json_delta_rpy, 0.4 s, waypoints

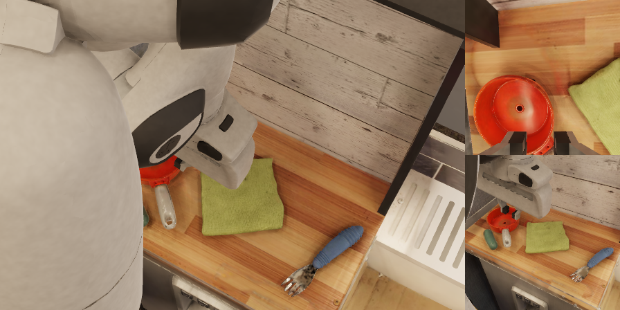R 301 124 60, -10 14 -99, -3 -99 -13, 21. Camera -13 -144 875, 39 22 -90, 49 -87 0

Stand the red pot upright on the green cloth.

{"arm": {"position": {"x": 2.4, "y": -5.2, "z": 2.9}, "rotation": {"roll": 0.5, "pitch": -0.1, "yaw": 0.5}, "grip": 0.25}}
